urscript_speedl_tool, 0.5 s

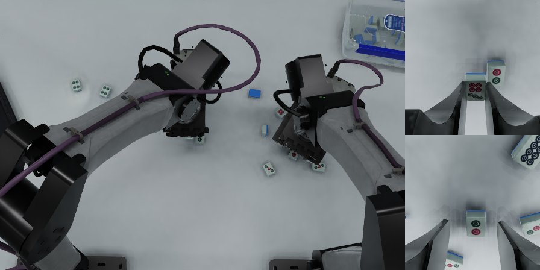R 179 838 253, 14 96 23, 84 0 -54, 42. L -33 822 284, 6 96 28, 100 -5 -4, 16. Camera 860, -1 95 32, 100 1 0

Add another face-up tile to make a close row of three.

speedl(in_tool([0.000, 0.000, 0.000, 0.00, 0.00, 0.00]), a=5) # right
rq_move(130) # right
speedl(in_tool([-0.002, 0.000, 0.002, -0.01, 0.01, 0.00]), a=5) # left
rq_move(229) # left
